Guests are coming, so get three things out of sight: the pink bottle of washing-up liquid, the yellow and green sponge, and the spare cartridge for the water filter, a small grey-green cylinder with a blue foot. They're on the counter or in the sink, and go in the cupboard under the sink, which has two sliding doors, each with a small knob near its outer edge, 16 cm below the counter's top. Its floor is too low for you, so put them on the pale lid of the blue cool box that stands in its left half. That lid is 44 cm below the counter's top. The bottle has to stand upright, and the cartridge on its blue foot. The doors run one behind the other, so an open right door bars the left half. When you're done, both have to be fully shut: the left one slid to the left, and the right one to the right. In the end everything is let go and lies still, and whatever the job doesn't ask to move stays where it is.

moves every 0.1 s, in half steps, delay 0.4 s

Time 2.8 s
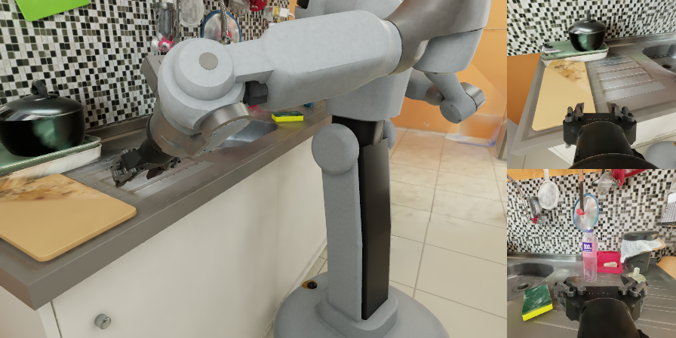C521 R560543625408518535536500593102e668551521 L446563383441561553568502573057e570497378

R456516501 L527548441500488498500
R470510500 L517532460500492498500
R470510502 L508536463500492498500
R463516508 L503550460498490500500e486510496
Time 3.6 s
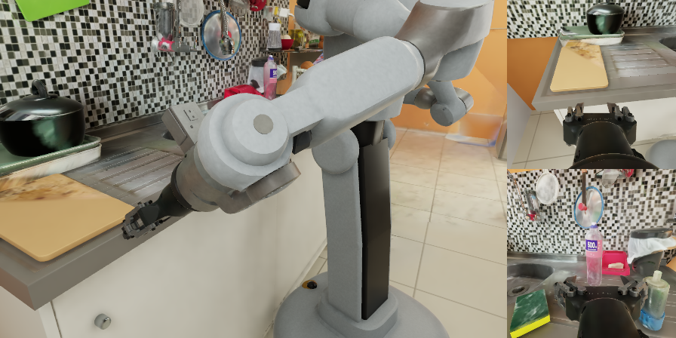C521 R546548626408518535536500593102e662555526 L453577365436563545558501581057e571501379

R459514509 L483562474500494500500
R471510507 L489544477
R475510507 L492536479500496498500
R477508509500498500500 L492532481500496498500
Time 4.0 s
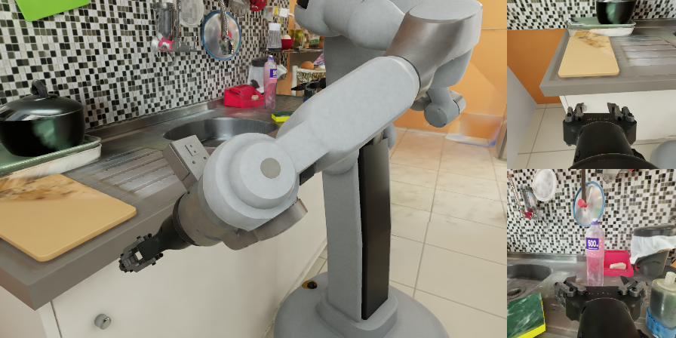C521 R539550628408518535536500593102e659557530 L451587359435563542555501584057e567504379

R479508508 L494530485
R483508506 L493526487500496500500
R485506504 L495520491
R487504505 L497516494
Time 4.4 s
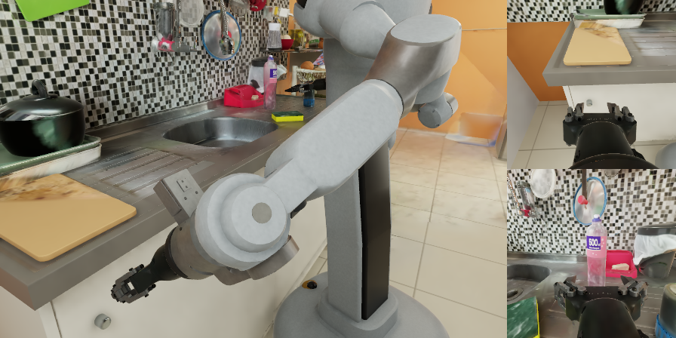C521 R534552629408518535535500594102e656558533 L449595355434563540552501585057e562509379

R490502503 L497512494
R492504503 L497512494
R494504503 L499512494500498498500
R494504503 L498512496
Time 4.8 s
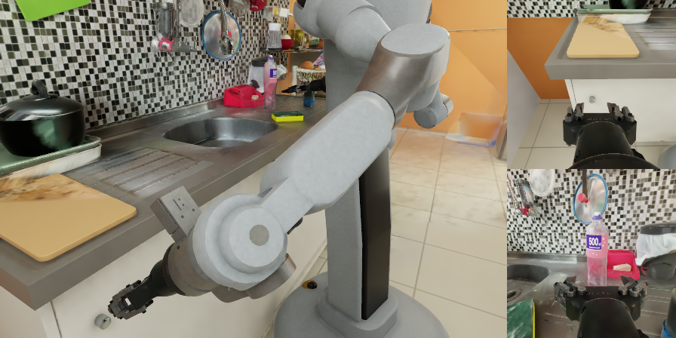C521 R531553630408518534535500594102e654559536 L448599353433563539551501586057e559511379

R492504501 L498512496
R494504501 L496508498
R498502502e507496505 L498504498
R500502502e507496505
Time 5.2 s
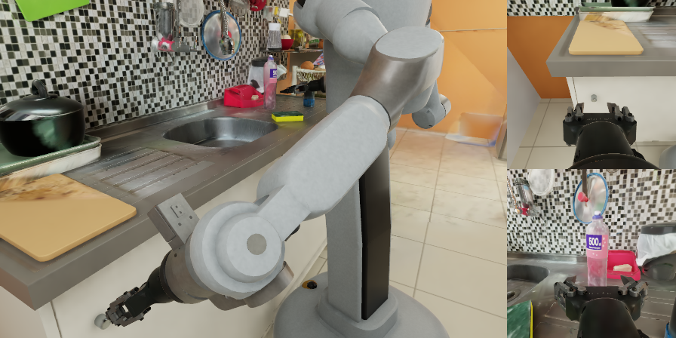C521 R529553631408518534535500594102e653559537 L447601352433564539550501586057e557512379

hold
hold
hold
hold
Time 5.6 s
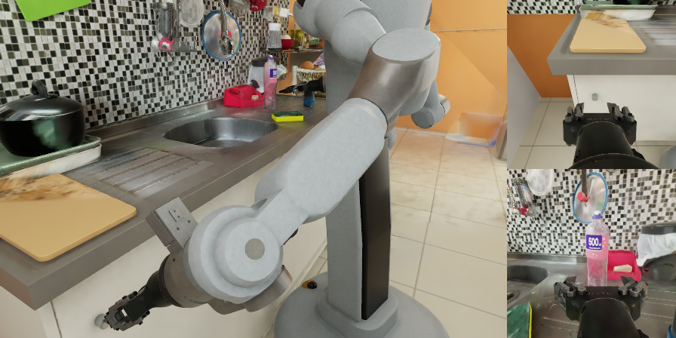C521 R529553631408518534535500594102e653559537 L447601352433564538550501587057e556513379

R490506503 L489516507
R477512507 L478530514
R466512512 L467540520500500500495
R462512516 L465542520500500500495
R462512516 L463544520500500500495
R462512516 L463544520
